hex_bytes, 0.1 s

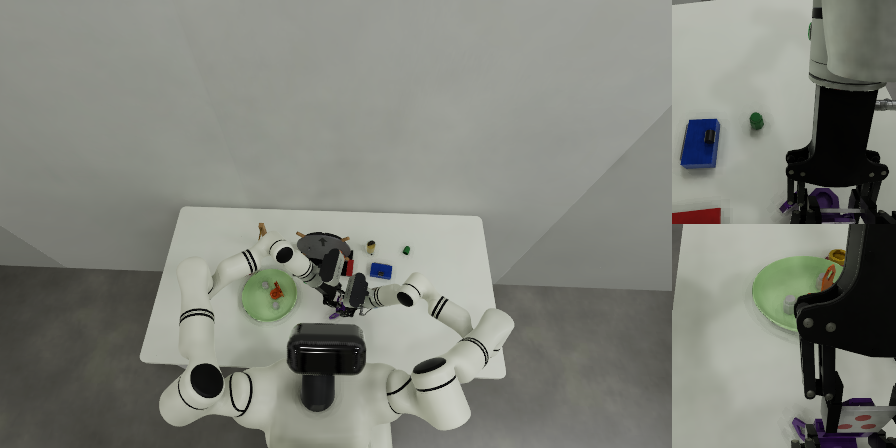R 9 1231 386, -56 82 14, 24 -1 97, 46. L -2 1175 390, 48 87 -12, -24 -1 -97, 37. Camera 1330, -1 87 49, 100 1 0

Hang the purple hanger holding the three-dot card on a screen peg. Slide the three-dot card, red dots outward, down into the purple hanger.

800800800800800800FFF7E181182381C79D8126EF
